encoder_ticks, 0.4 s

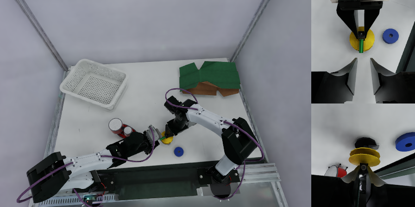R joints 37 97 66 -58 -10 101, 207 -73 68, -10 16 -98, -90 -44 2, 17. L joints -61 74 27 22 1 2, 171 -10 90, 40 -80 -44, -89 -45 0, 31. Camera -85 13 959, 48 -3 -88, -6 -100 0
2467,3147,2800,1391,1934,3197,17,1349,2888,2350,2294,2065,2067,31

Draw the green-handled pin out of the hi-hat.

2464,3142,2791,1407,1914,3189,0,1356,2871,2343,2302,2067,2065,30
